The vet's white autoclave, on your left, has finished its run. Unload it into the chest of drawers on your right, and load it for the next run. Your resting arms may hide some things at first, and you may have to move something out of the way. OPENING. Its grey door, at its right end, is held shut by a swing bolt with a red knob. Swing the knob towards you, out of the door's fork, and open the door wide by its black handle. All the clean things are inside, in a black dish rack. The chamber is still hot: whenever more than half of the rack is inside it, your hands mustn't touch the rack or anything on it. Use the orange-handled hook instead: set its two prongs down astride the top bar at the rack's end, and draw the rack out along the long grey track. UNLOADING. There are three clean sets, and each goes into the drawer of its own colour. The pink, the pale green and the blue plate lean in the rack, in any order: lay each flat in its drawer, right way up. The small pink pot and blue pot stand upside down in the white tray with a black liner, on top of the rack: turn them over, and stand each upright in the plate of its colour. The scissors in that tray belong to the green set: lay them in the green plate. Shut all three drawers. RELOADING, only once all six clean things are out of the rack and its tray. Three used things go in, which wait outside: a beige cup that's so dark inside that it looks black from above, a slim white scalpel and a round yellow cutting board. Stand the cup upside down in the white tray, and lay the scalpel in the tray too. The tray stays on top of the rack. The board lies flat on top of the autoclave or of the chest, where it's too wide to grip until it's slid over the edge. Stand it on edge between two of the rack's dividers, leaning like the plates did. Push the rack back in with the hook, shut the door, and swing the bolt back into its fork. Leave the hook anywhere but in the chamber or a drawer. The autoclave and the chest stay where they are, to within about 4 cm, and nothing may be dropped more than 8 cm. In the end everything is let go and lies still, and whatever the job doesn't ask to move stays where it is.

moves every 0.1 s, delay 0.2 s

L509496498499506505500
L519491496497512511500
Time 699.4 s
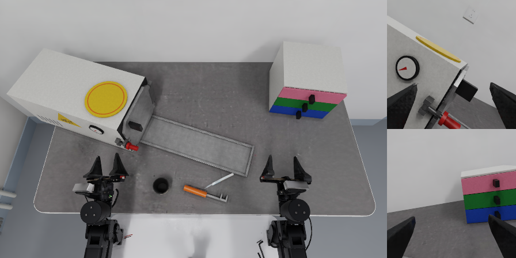C565 R574691319502493600599516499088 L422687318498484599587450494088

L526488494496517514495
L527491493496517515495
L527495494495517515495
L526499495494517515500
L526502495495517515500
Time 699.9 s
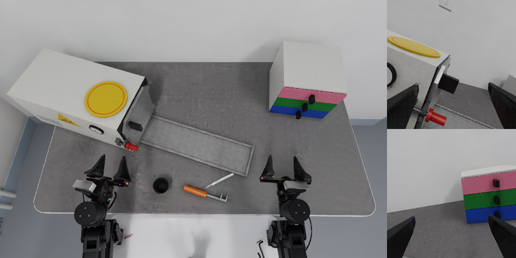C565 R574691319502493600599516499088 L431681315520489597591465478083

L526506494495517515500
L525511494495517515495
L526514494495517514495
L526517494496517514495
L525519494496516515500
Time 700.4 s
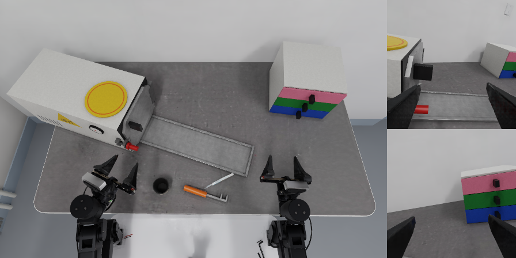C565 R574691319502493600599516499088 L443683312546503589588484455078

L524519493496516515500
L524518493496517515500
L524518493497517515495
L524519493497517514495
L523519493497516514495
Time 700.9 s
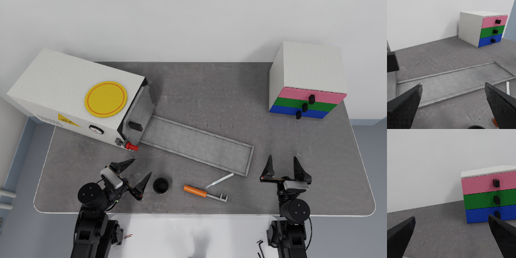C565 R574691319502493600599516499088 L454691309565522573575499434074

L523518494497516515500
L522518494497515515500
L522519494497515515500
L522519494496515515495
L522518495497516515495
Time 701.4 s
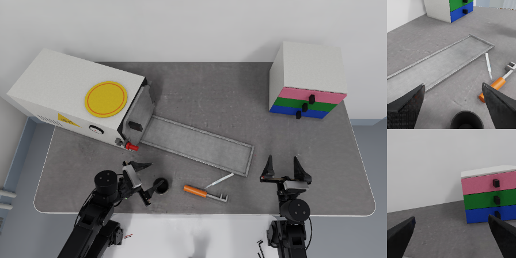C565 R574691319502493600599516499088 L466700306575542552553509416068

L522518494497516514495
L522519494497516514500
L522519493497516515500
L521519493496516515500
L521520493496516515495
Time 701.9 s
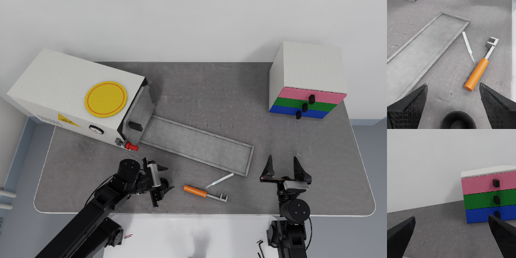C565 R574691319502493600599516499088 L477708303573562529526513404062

L521520493496516514495
L521520492496516514495
L521520492496516515500
L519519492496515514500
L514517493497513512500
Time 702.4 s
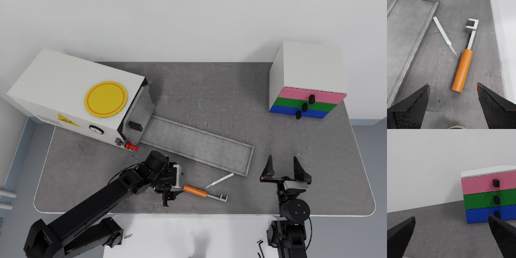C565 R574691319502493600599516499088 L488716300562578506497510401056

L511514494497511510500
L506510495497506507500
L505509495497505506495
L506510495497505506495
L506510496498506505500
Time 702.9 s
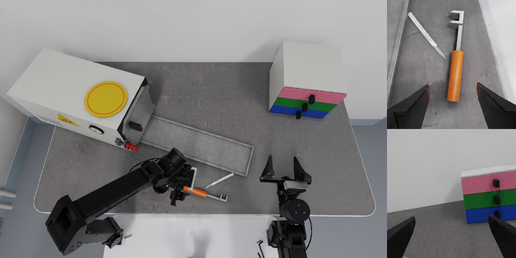C565 R574691319502493600599516499088 L494721298550587494480505402054

L505509496498505505500
L505509496498505505500
L505509495497505506500
L504509495497504505500
L502507496498503504500
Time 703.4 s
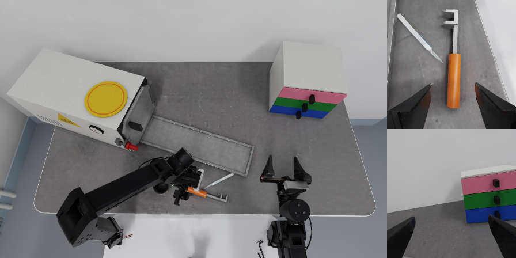C565 R574691319502493600599516499088 L497723297543589490472502404051

L500506497498502503500
L500505498
L499505498
L499505497
L500505497
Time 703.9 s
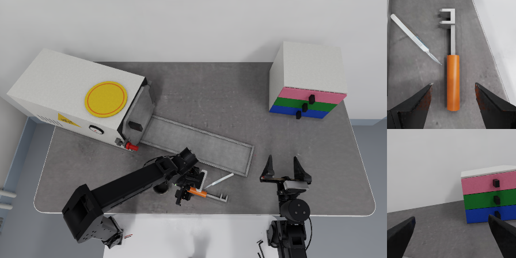C565 R574691319502493600599516499088 L498724297540591488469501405051

L500503498
L500501498
hold
hold
L506514500499499499500
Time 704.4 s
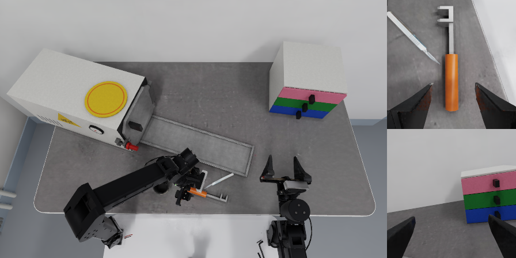C565 R574691319502493600599516499088 L498725296539591486469499405051

L511528500
L510524501
L507516501
L506516501
L504519500
L504519500
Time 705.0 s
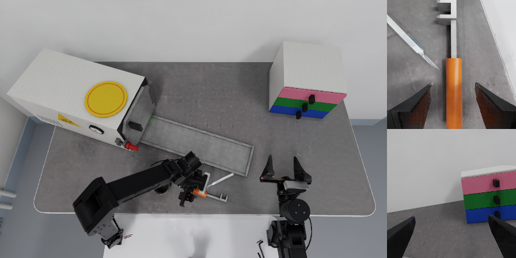C565 R574691319502493600599516499088 L500735296539591486469498405051

L503511501500499499460
L502504501500499499460
L501500501501499499465
L500500501500499500479
L500500501500499500479
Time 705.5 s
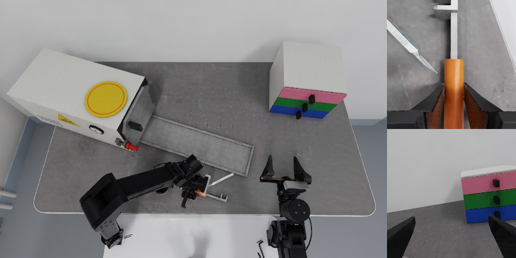C565 R574691319502493600599516499088 L501740296540591486469498405022

L500500501500500500479
L500486501
L500472501
L500463501
L499464500
L498479498
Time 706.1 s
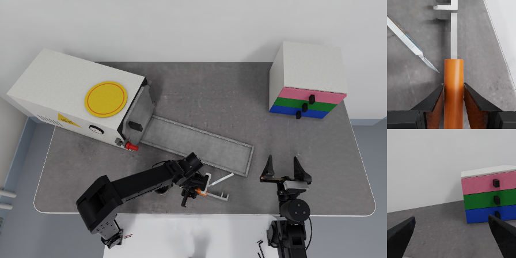C565 R574691319502493600599516499088 L502734296540591486470499405022

L498493498
L499499498
hold
hold
hold
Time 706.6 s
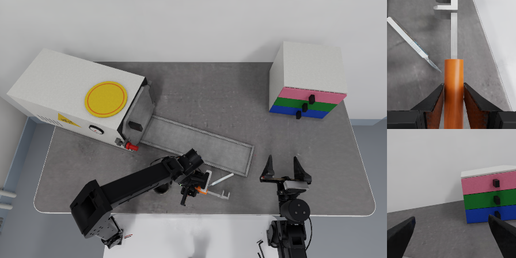C565 R574691319502493600599516499088 L501727296540591486470498405022

hold
R485502501499496499495 L491490496503497495490
R470504503499491498495 L481482491505495491490
R465504504499491497500 L478477491506493489490
R466502504500492497495 L480477492505493488490
R466501503501492497495 L480477492505493488490
R467500503502491498500 L480477491505494488490
R466500503502491498495 L479477490505494488490
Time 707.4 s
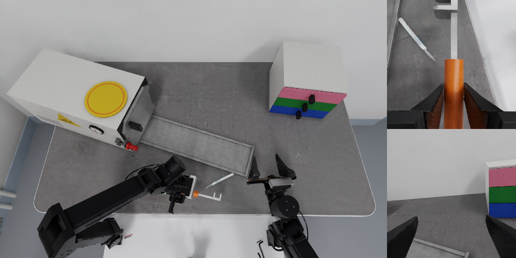C565 R558694320485499599598512515080 L492718291552585497478509403022

R464499503502491498500 L479476490505494488490
R465498504502491499500 L479477490504494488490
R465496504502491499495 L478478493503492489490
R464495504501490500500 L478478495503491489490
R463497504501490499500 L477479496503491490490
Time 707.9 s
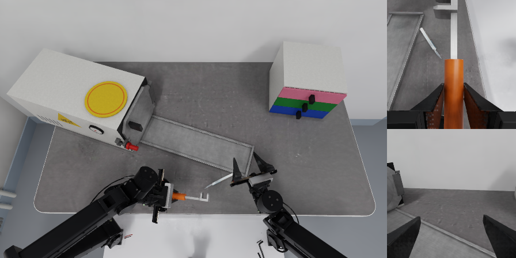C565 R540698322468503595595506532074 L481707287567573511492522403022

R462499503500489499495 L478480499502491491490
R462499502500489499500 L478481502501490492490
R462500503500489499500 L479481504501490492490
R462501503499489498495 L480481507501489492490
R461502502499488498500 L481482509501489493490
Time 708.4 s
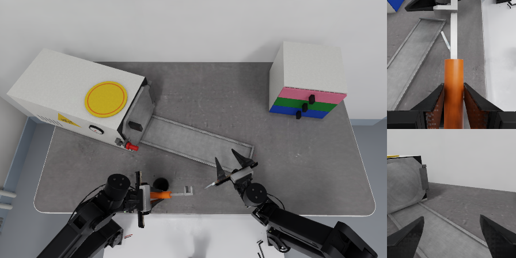C565 R522699323452506588588503548067 L469697287573563526512526404022

R461503502499488498500 L482483510501489493490
R461504502499489497500 L482482511501490493490
R461503502499489498500 L482482511500490494490
R462505502498489497500 L483483511500491494490
R462506502498488497492 L483484511500490494490
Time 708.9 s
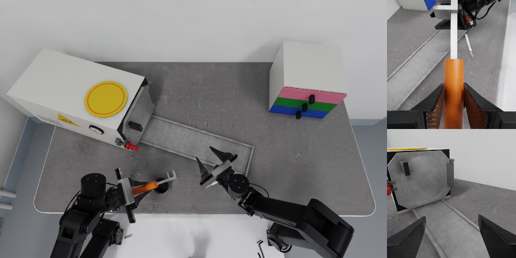C565 R503700325437510577578501563062 L459690292572555542536523409022

R461507501498488496492 L483484511500490494490
R462507501498488496495 L483483510501490494490
R462508501497489496494 L483484511501490494490
R462508501497489496495 L484484511501490494490
R462509501497488496500 L483484511500490494490
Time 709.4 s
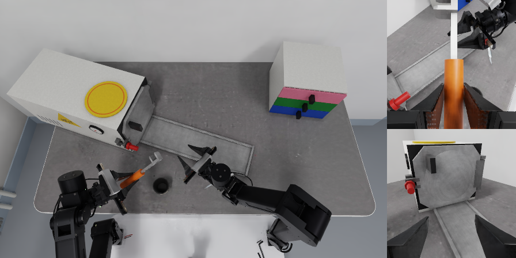C565 R484702327425515564565500576053 L449682299566550556556518419022

R462509501498488496495 L483483511500490494490
R462509500498488496495 L483483511500490494490
R462509500498488496500 L483483512501489494490
R462510500497488496495 L483483512501489494490
R464510500497489496500 L483484512501489494490
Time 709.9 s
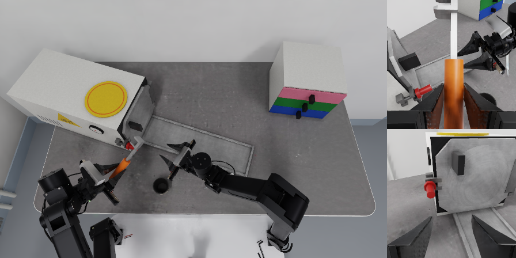C565 R465704328415521548549499587046 L439675305557546568572511432022

R469510500497491496500 L485485511501491495490
R476509499498492497500 L489488509501493496490
R488508498499495498500 L490489508501494496490
R496506498 L490489507501494497490
R498505499 L491490506501494497490
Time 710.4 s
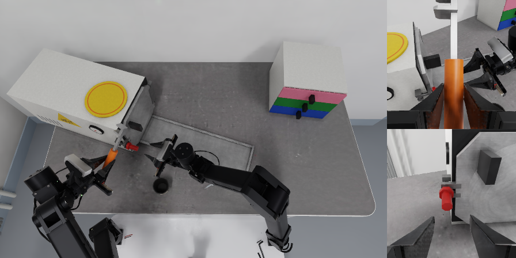C565 R451706329410526535536500593042 L432670310549543576583505444022

R498504500 L493491505501495498490
R499504500 L494493505501496498490
R499503499 L493494505501496499490
L493495505501496500490
L493494505501496500490
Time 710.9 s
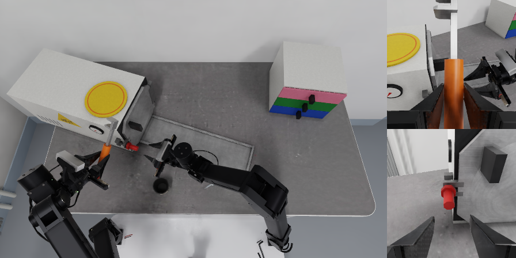C565 R451707329410527534535500594042 L429666312544541580587500451022

L494495504501497500490
L496497502
L497498501
L498498501
hold
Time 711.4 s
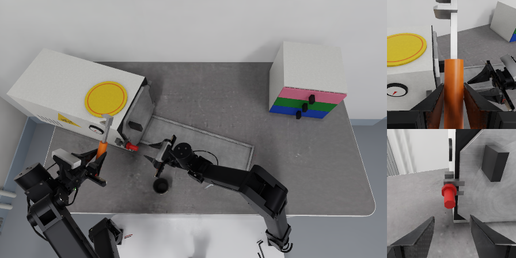C565 R450708329410527533535500594042 L426665313542541581589499455022

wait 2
R486503505
R472507509500501499500
R469510509
R472510505499503499500
R474509503499505499500
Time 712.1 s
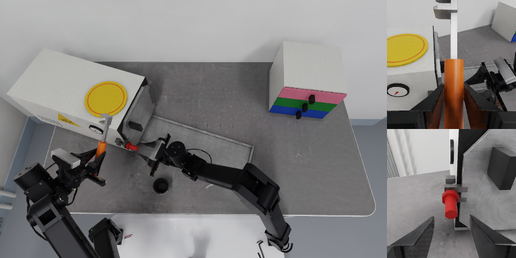C565 R443709331409526533534500594042 L426665314541540582589500455022

R478505490499510499500
R483503480499515499500
R482501477499518500500
R479501477498519501500
R479501483498518501500
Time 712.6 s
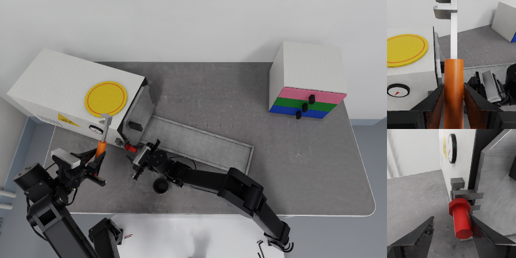C565 R433712328417528548550498587042 L426665314541540582589500455022

R481501487498516501500
R484501490499513500500
R491502494499507500500
R492502496499505500500
R490502496498505500500
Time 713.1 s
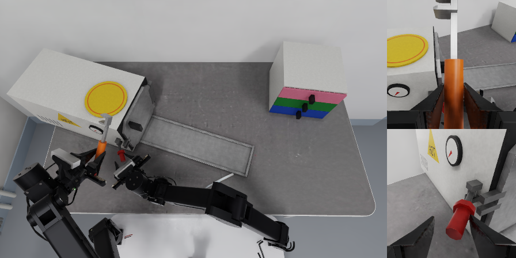C565 R424712322433527569571497570042 L426665314541540582589500455022

R490502495498505500500
R491502496499504500500
R490503496499504501500
R490503496499505501500
R492503496499504500500
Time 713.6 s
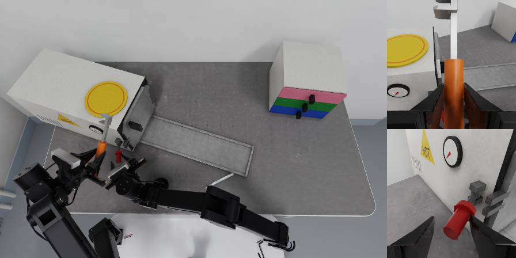C565 R421711322441527576578497562042 L426665314541540582589500455022

R495503497
R497503497
R497503496
R497503496
R497503496
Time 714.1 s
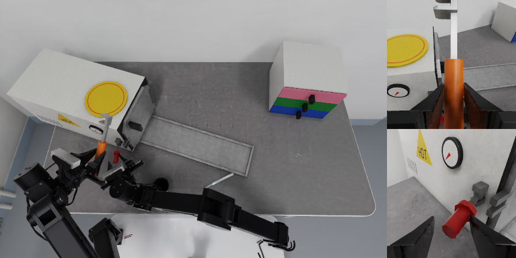C565 R419711322445526579582497558042 L426665314541540582589500455022

R497503497
R497502497
R498502497
R498502497
R498502497
R499502498
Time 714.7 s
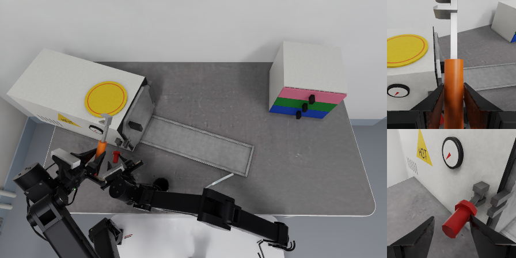C565 R419711322445527579582498558042 L426665314541540582589500455022

R500502498
hold
hold
R501499502
R502498503
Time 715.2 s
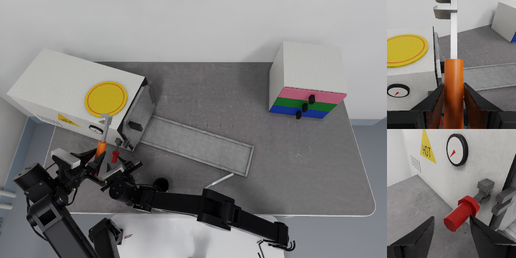C565 R418712320443528577580498560042 L426665314541540582589500455022

R502498503
R501499503
R501499503
R501499503
R501499502
R502499502
R501499502
R501499502
R501499502
R512495492
R523491482
R526483476500501502500
R516482482500501504500
R514486495496502510500
R517489504491503515500
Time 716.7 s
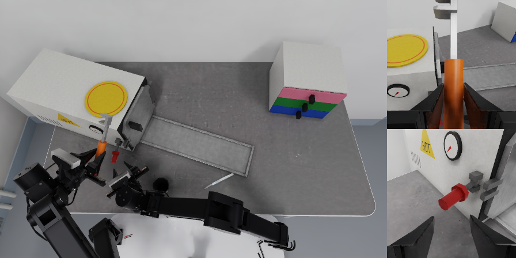C565 R425711314443529577580497560042 L426665314541540582589500455022

R515487509489502520504
R511485512489502522500
R510487512488502521505
R510488512488502520500
R510488512488502521500
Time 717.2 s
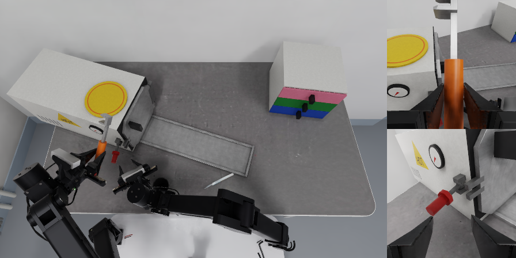C565 R432708317439526575579524556045 L426665314541540582589500455022

R511488512488502521500
R511488512489502521505
R510487512489501521505
R510488512489501520505
R511488512488502520500
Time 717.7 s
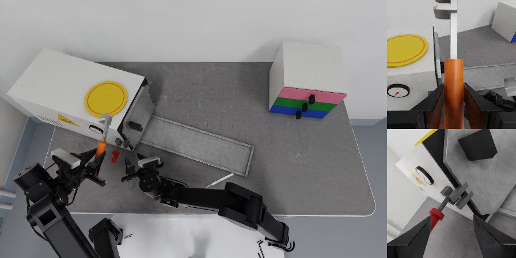C565 R437705323435521573569557545050 L426665314541540582589500455022

R511488512488502521500
R511488512489502521500
R511488512489501520505
R511487512489501520505
R511487512489501520505
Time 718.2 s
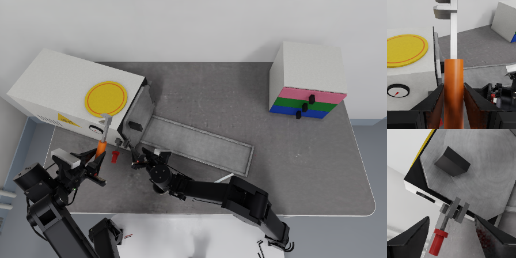C565 R443702330432514572548582529055 L426665314541540582589500455022

R511488512488502520500
R511489510489501519500
R509489509491501516500
R507490507493501513500
R505492503496501508500
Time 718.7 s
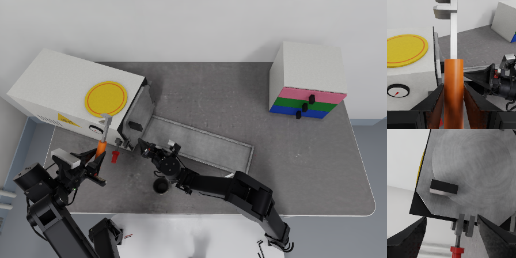C565 R448699336431507572522597512060 L426665314541540582589500455022

R504493502497500507505
R505493503496500508505
R506492505496501509500
R506493505496501509500
R505493504496500508500
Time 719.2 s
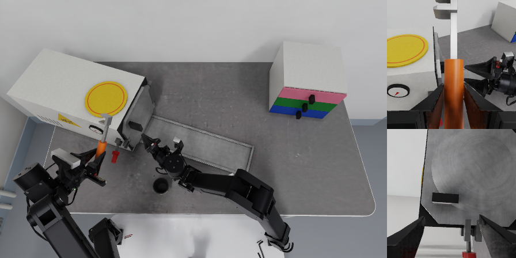C565 R450698339431504572509600503065 L426665314541540582589500455022

R503495502498500504500
R501496500
R501496498
R501496499
R501496499
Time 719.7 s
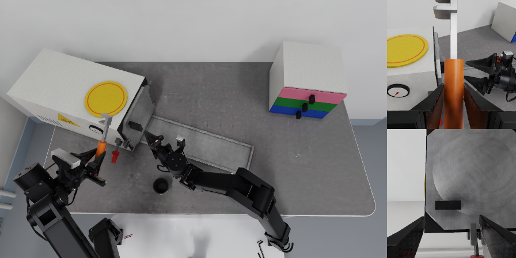C565 R451697341432502573502600499065 L426665314541540582589500455022

R500496498
R500497499
R500498499
hold
hold
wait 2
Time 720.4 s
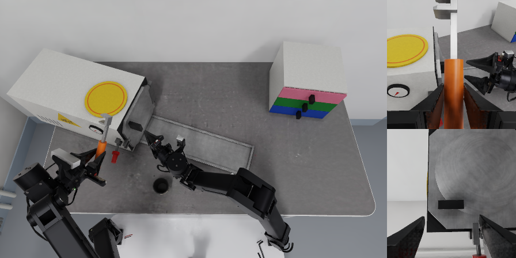C565 R451696340431501573501600499065 L426665314541540582589500455022

R489499510 L505502501494496498504
R478498520 L510504502489492496500
R482502519 L506504503490490497500
R486508516 L504505504488488497500
R484506517 L507505505485486496500
R490506511499500499494 L508505505484484495500
R497507504499500498494 L506507505483483495500
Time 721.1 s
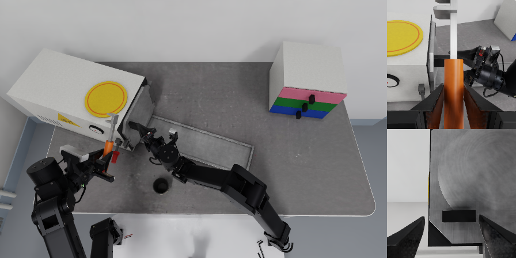C565 R443694347432500573500600500065 L432666314537551578592489463022

R499505501499500499489 L506508505483482495500
R499505501499500499489 L507508505483482496500
R499504501499500500489 L507507504483483496500
R499504501500500500489 L507506504483483496500
R500502501500500500489 L508507504483483496500
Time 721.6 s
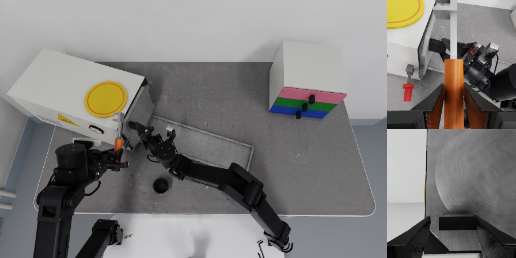C565 R442695349432501573501600499050 L439668316527568568596475487022

R500500501500500500489 L508507504484483497500
R500498501500500501489 L508507503484484497500
R500498501500500501494 L508506503484484497500
R500499501500500500494 L511513500485483498500
R500499501500500500494 L513520496486483499500
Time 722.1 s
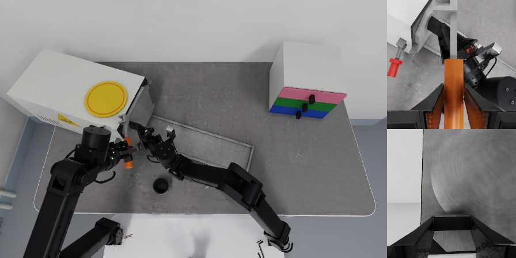C565 R442696349432502573502600499040 L446670317521583552593466515022

R509499500500497500504 L511527493490484502500
R518499500500495500500 L509531492495485504500
R523499497500493501500 L509533493499486505500
R516499499 L503519499502490504500
R521499502500497500500 L502519505501486505500
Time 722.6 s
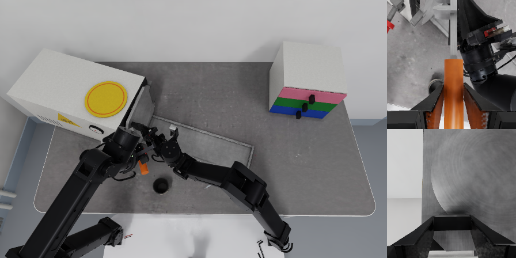C565 R445696349427502568502600499040 L454682313514592538587470540022

R530499503500495500500 L505527508500481508500
R522499500500496500500 L502522507500485507500
R523499503500496500500 L500520509501484507500
R532499507499495500500 L499522513501480509500
R536499509499492500500 L504531512499479510500
